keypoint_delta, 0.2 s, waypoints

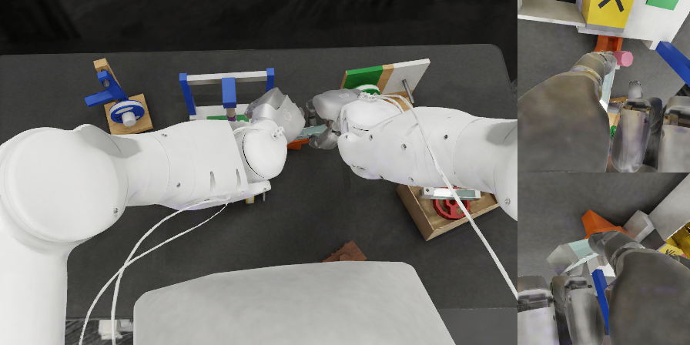R 107 769 393, -21 98 2, -10 0 -100, 16, tips -37 -81 196, -35 -104 194, -16 -72 106, 1 -77 95, 21 -84 84. L 36 752 392, -17 90 40, 51 -27 82, 30, tips -45 76 198, -43 114 197, -17 71 106, 1 78 96, 18 81 87. Camera 840, 0 93 37, 100 0 0

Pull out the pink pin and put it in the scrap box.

R500500500498500484501500515t500500500i500500500l500500500 L499513504502499503497502496t500501500i500499500r500500500
